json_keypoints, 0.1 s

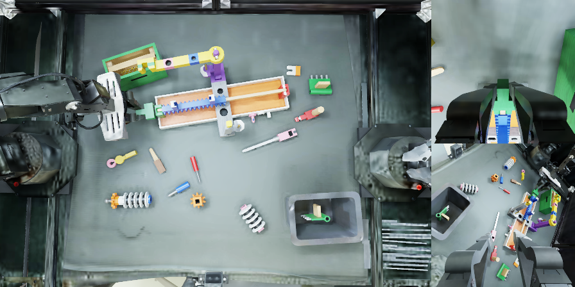R -5 -293 337, -1 68 -73, 72 51 47, 28. L 120 195 53, 4 -25 -97, 99 17 0, 13. Camera -5 -7 717, 7 1 -100, 1 -100 0
{"right": {"points": [-3.3, -375.4, 424.4, -22.4, -305.9, 325.4, 12.4, -280.9, 348.1]}, "left": {"points": [115.2, 224.7, 168.8, 136.7, 198.1, 52.6, 103.8, 192.4, 52.6]}}

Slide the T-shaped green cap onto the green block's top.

{"right": {"points": [-3.2, -375.4, 424.4, -22.4, -305.8, 325.5, 12.5, -280.8, 348.3]}, "left": {"points": [115.8, 221.9, 169.4, 131.1, 193.7, 53.3, 111.4, 190.2, 53.3]}}
